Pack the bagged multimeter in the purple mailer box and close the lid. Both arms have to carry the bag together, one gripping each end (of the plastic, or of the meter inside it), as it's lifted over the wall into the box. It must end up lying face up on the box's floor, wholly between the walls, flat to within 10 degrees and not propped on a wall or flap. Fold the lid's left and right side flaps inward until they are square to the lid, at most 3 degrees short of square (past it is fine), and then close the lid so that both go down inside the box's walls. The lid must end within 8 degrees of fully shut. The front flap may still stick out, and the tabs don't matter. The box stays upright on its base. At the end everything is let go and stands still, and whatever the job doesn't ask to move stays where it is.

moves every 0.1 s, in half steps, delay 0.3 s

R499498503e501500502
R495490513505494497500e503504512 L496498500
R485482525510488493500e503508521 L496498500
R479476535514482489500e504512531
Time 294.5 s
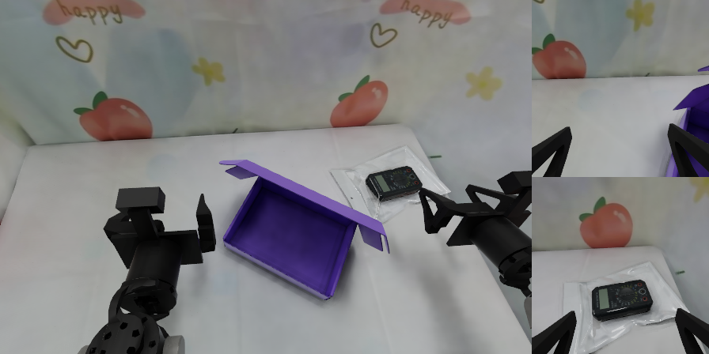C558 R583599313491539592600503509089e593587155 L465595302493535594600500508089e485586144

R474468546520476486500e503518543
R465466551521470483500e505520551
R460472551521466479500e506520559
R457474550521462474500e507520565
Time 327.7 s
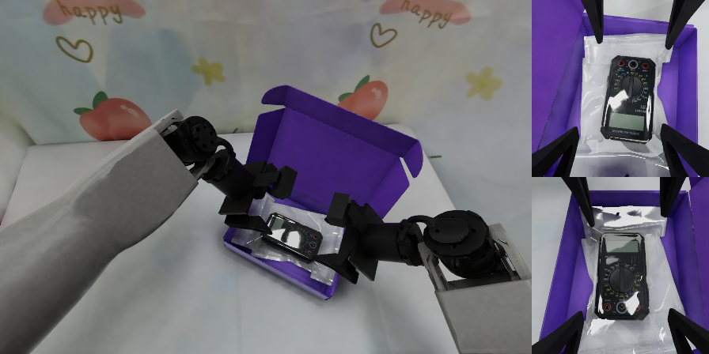C558 R530616294439574528542500591073e585593174 L505614307564576484473502404073e418568221

R551464491506502513484e532494480 L468478526496480487484
R554460492507502514484e535494481 L463470543497478484484
R556466493506502513484 L464468549497478486485
R553476508506502513484 L471476554497482490484
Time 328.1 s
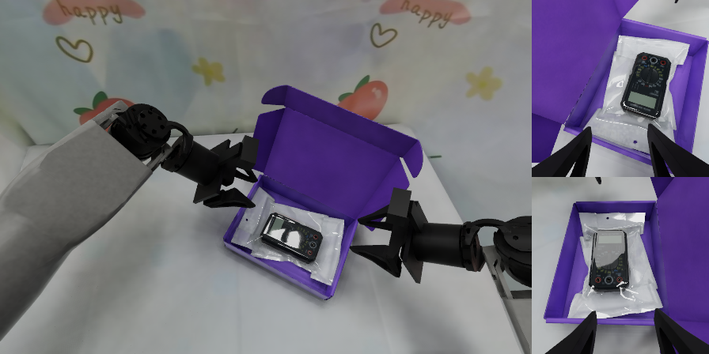C558 R542608292433566532543500590048e589592170 L497608312573568494490502400048e413566216

R545480518507500514484 L481480561497484490484
R541482525506500513485 L486478567499486489487
R529492519503502507492 L496482546500490491494
R518494523503500507491 L504490540500494496490
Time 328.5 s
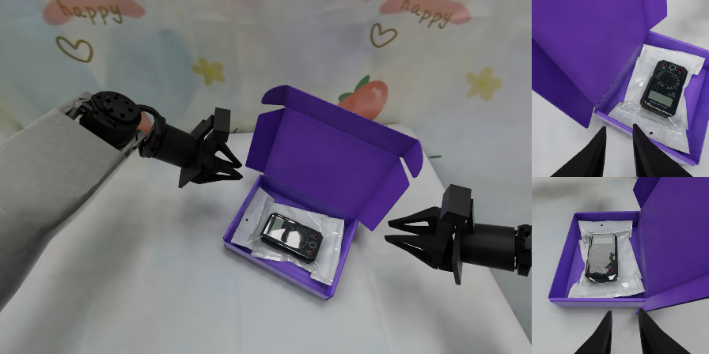C558 R554601293427558536545500590021e594591168 L490603322579561504505500400021e414566216

R515498526503500507493 L511496537501498497491
R516502528503500507500e513504523 L515496540
R514498524504502505500e515504517 L516496532
R511500517 L512498525500500500500
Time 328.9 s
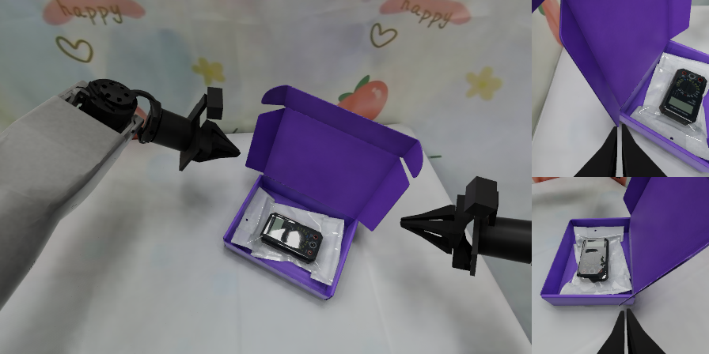C558 R559600296424553538545501589001e595592170 L489601331582557509511498401002e417567221

R510500515502500504500 L507498519e518508514
R510498515 L505498515500498500500e516508510
R509498514 L510498515
R506498513504500503500 L507498514
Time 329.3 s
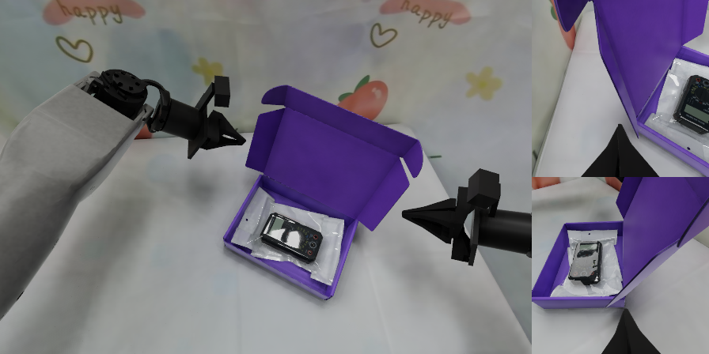C558 R561601300423550539545501589000e596593173 L491601337582557509512499401000e421568226

R508498512 L503498516
R506500508 L503494514
R502496504 L502494508
R501496502
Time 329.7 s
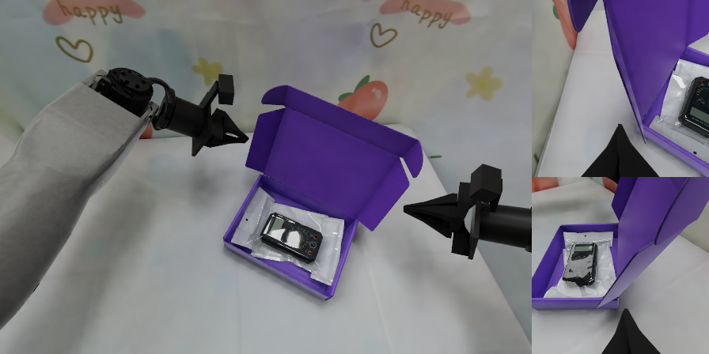C558 R563601303422548540546500589000e596593175 L492601339582556509513498401000e424569228

R501496502
R501496502
R501496502
hold
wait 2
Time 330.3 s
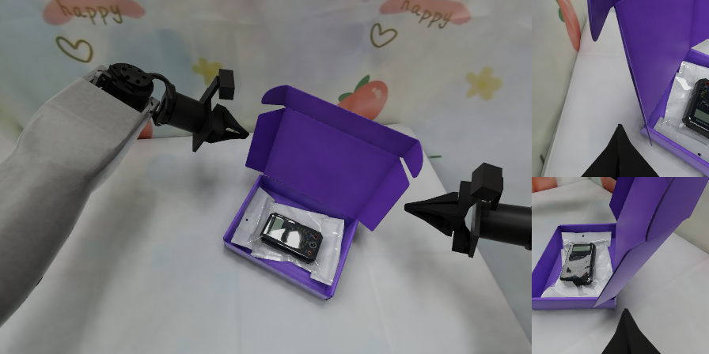C558 R563601303422548540546500589000e596593176 L493600341582556510513499401000e424569229

hold
R483498506 L513498489
R466496512 L525498479
R447494515 L541496465
R437492513 L544500454
R445494511 L539504457
R458496509 L532504465
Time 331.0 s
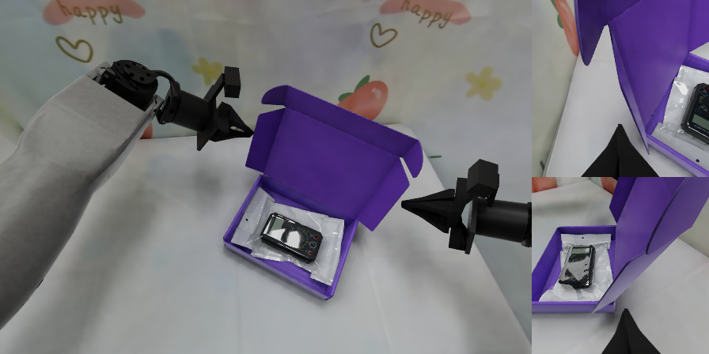C558 R560600305422548540545500589000e595594177 L496598340582556511513500401000e424570228

R475498508e504500505 L519500480
R484498503e512500503 L509502487
R521496492493506512500 L478500509501498497505
R556494486487512524500 L445502524499498498505
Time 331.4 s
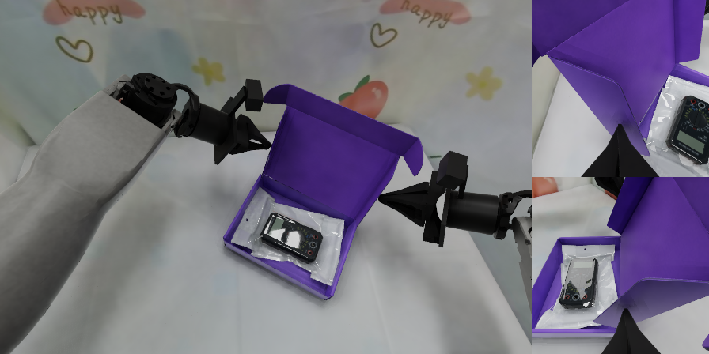C558 R551599307422547540546500589000e591594179 L504598332582556510512499401000e425572224

R552498488488510521500 L447504524498500501505
R533510495486508522500 L439500530501498502528
R525506510483508528500e500502509 L437490535503500501528
R526506516486508522500e510502511 L449496527500498500516
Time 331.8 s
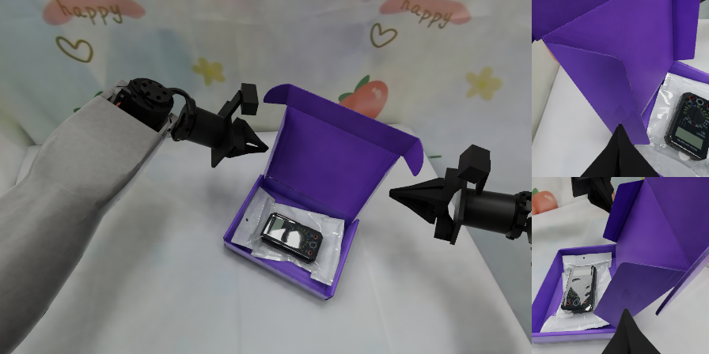C558 R557596307420541543550507587000e592594179 L500600333583556509512498401000e424572224

R522504527486508518500 L444498527500498500540
R519502535482508522500 L439498530500500500540
R509500533487506520500 L450500524500498500540
R492498537485506520500 L474496515500498500530
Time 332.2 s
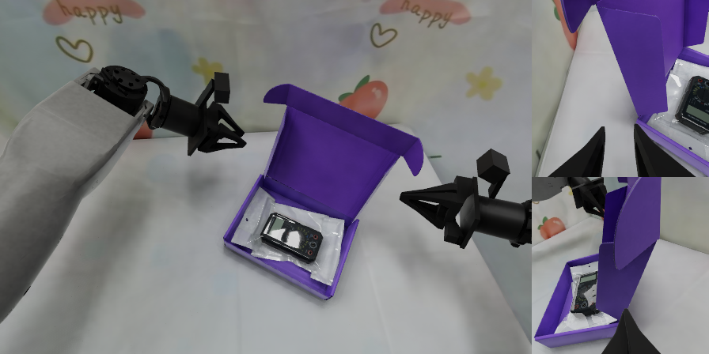C558 R561598308415532542550525583000e591594179 L490600338582556509512499401033e422569227

R482494545477508527500e482504540 L493496503500500500518
R455488540477508522500e476502534 L499498498500500500506
R440484531483506511500
R435480516486502507500
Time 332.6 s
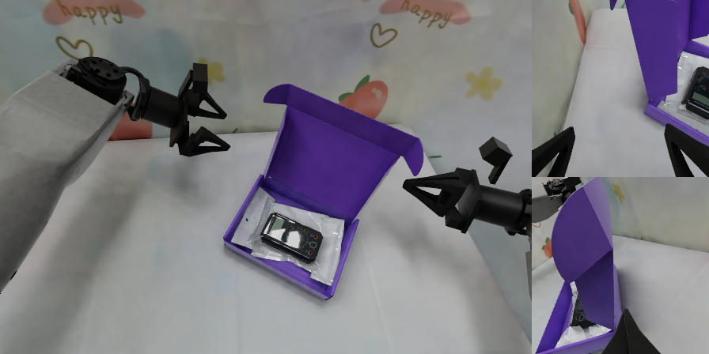C558 R563597315413524544550541576000e588595186 L482599342582556510513499401086e421567229

R445478487505498497500
R456474464527494487500e520496455
R466478448536490483500e545496441
R479500443532490480500
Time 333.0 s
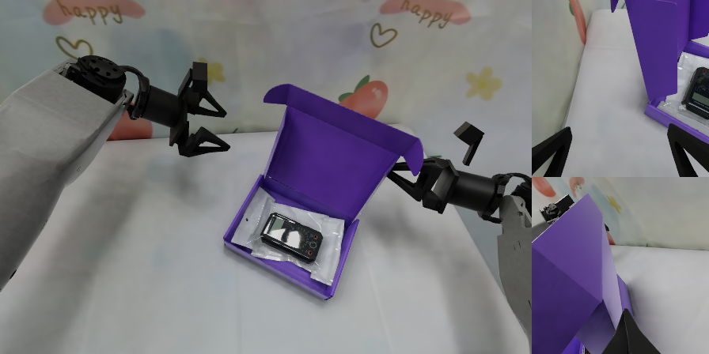C558 R554594320413522545549553569000e584595190 L482599342582556510513499401089e421567229

R485506452532492480500
R481504456531492481500
R474502450531492481500
R475504448532492480500e539488448
